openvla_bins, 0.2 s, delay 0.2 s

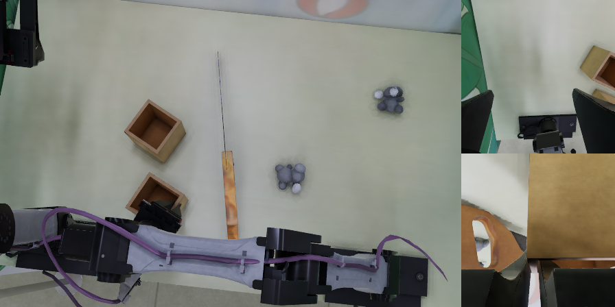R -106 105 886, 16 -5 99, -84 -53 10, 7. L -337 -161 727, 7 -28 96, 99 12 -4, 87. Camera 978, 0 -20 -98

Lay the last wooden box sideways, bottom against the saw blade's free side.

135 138 114 120 117 129 0 135 133 133 123 123 150 118
